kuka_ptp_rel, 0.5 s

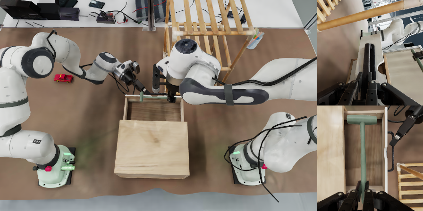R joints 69 -13 -7 -129 1 120 -26, 226 -82 317, 0 9 -100, 100 -3 -1, 12. L joints -5 46 -29 -109 -62 106 64, 335 27 155, -64 -76 -13, -21 1 98, 16. Camera -205 -8 1160, 42 -2 -91, -2 -100 2

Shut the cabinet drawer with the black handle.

R: GRIP(0.1)
L: PTP_REL {A1 -0.20, A2 -0.27, A3 0.29, A4 -0.28, A5 -0.40, A6 -0.01, A7 0.10}
L: GRIP(0.0)
